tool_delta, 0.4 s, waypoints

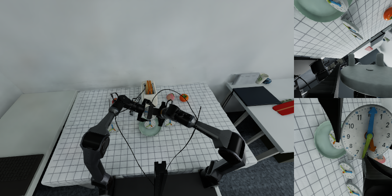R 56 637 437, -22 82 53, 19 -49 85, 0. L 11 644 451, 79 61 4, 33 -48 82, 92. Camera 874, -2 74 67, 100 2 0

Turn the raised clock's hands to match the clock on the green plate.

R516484501499504500500 L500500500500500500486
